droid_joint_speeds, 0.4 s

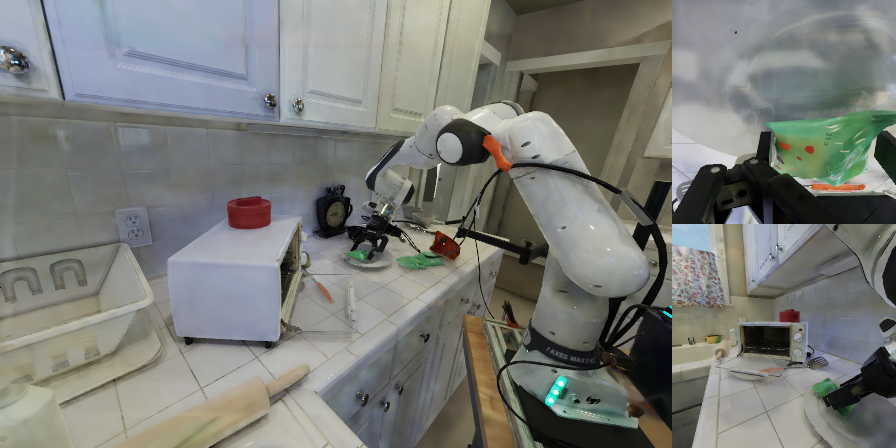R joints -12 36 -37 -103 60 102 -142, 522 -290 31, 28 58 -76, -91 42 -1, 77. Camera 326 628 448, 30 -90 -30, -94 -33 6

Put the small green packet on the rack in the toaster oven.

[-0.01, -0.07, 0.01, 0.00, -0.06, -0.01, 0.05, 0.58]
